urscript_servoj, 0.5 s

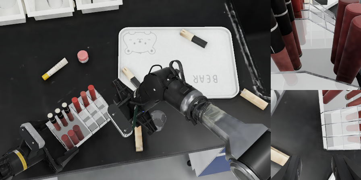R joints 32 109 -79 25 54 -102, 313 -16 112, 6 40 -92, 83 49 27, 36. L joints 10 118 -28 73 -63 -9, 312 167 27, 47 -78 -41, -85 -52 1, 93. Camera 0 8 968, 41 -7 -91, -17 -99 0
servoj([0.5588, 1.9021, -1.3873, 0.4337, 0.9413, -1.7758]) # right
rq_move(163) # right
servoj([0.1757, 2.0666, -0.4967, 1.2662, -1.0947, -0.1532]) # left
rq_move(13) # left

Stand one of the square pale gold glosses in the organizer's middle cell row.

servoj([0.8302, 1.7824, -1.1363, -0.1286, 0.7717, -1.8010]) # right
rq_move(162) # right
rq_move(40) # left
